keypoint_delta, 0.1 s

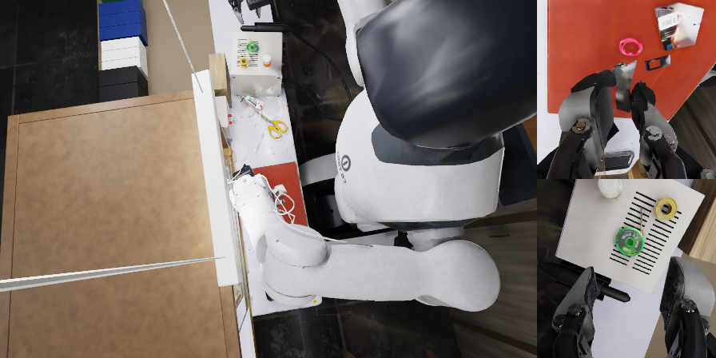R -62 796 737, 15 92 -36, -92 0 -38, 57. L -10 1017 170, 15 99 8, 87 -17 47, 12. Camera 1094, 0 97 24, 100 0 0

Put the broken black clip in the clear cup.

R500500500496500498504500502 L500494492481505488500499501
